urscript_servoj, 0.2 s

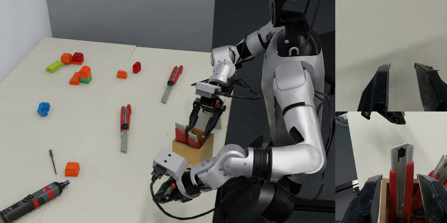R joints -61 -12 51 -22 78 59 -32, 199 156 139, 23 82 -52, 96 -26 1, 33. L joints 14 66 23 -9 -51 42 -27, 259 322 75, 71 -18 -68, -24 -97 1, 23. Camera 87 1010 819, 17 -79 -59, -98 -21 0
servoj([-1.0657, -0.2119, 0.8916, -0.3790, 1.3532, 1.0348, -0.5582]) # right
rq_move(153) # right
servoj([0.2430, 1.1490, 0.4035, -0.1533, -0.8879, 0.7267, -0.4626]) # left
rq_move(182) # left

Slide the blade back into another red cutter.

servoj([-1.0496, -0.3184, 0.7743, -0.5436, 1.5857, 1.1216, -0.7010]) # right
rq_move(157) # right
rq_move(180) # left
